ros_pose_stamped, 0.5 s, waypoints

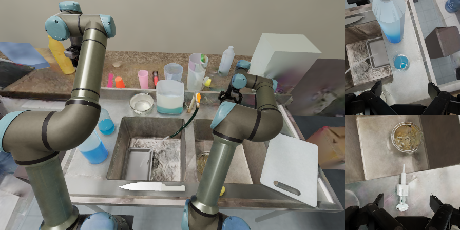R 750 -381 91, -14 7 -99, 18 98 4, 87. L 634 427 394, -14 4 -99, 26 97 1, 87. Camera -57 2 951, 63 0 -77, 3 -100 3
right_pose: {position: {x: 0.7496, y: -0.3812, z: 0.0914}, orientation: {x: -0.087, y: -0.993, z: -0.029, w: 0.073}}
right_gripper: {position: 0.0873}
left_pose: {position: {x: 0.6338, y: 0.4270, z: 0.3937}, orientation: {x: -0.132, y: -0.989, z: -0.013, w: 0.070}}
left_gripper: {position: 0.0872}

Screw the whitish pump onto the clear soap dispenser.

right_pose: {position: {x: 0.7575, y: -0.3928, z: 0.0657}, orientation: {x: -0.106, y: -0.988, z: -0.013, w: 0.107}}
left_pose: {position: {x: 0.6338, y: 0.4271, z: 0.3938}, orientation: {x: -0.131, y: -0.989, z: -0.013, w: 0.071}}
left_gripper: {position: 0.0876}
